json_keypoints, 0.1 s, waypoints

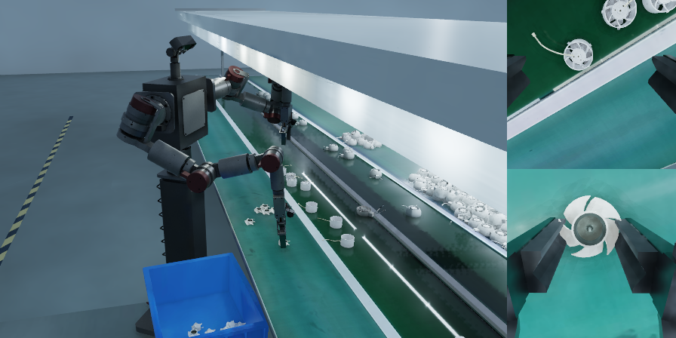R 525 -275 23, 10 3 -99, 28 -96 0, 36. L 319 469 182, 1 0 -100, 0 -100 0, 83. Camera 934 -1742 871, -32 88 -34, 94 34 0
{"right": {"points": [512.0, -277.9, 142.6, 516.7, -247.7, 23.2, 532.5, -301.8, 23.5]}, "left": {"points": [317.8, 469.1, 302.4, 319.3, 417.4, 182.6, 318.9, 520.0, 182.3]}}

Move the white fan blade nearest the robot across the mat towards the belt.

{"right": {"points": [514.3, -278.3, 135.3, 518.9, -249.9, 16.1, 532.8, -298.4, 15.8]}, "left": {"points": [317.9, 468.9, 302.2, 319.4, 417.3, 182.3, 319.1, 519.9, 182.1]}}
